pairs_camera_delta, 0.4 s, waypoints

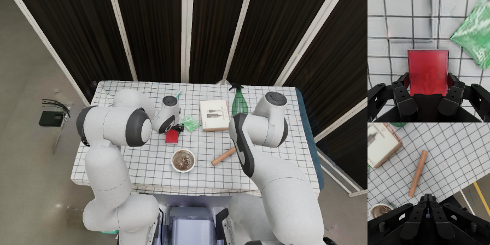R 295 84 964, -1 50 87, 81 51 -28, 1. L -69 59 1258, -2 49 87, 100 5 -1, 68. Camera 1150, 1 -49 -87

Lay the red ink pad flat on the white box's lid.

R: position x=+0 y=+0 z=+0 grip=-1 | L: position x=+8 y=-22 z=-36 rotation rx=-0.2 ry=+0.2 rz=-0.2 grip=-40
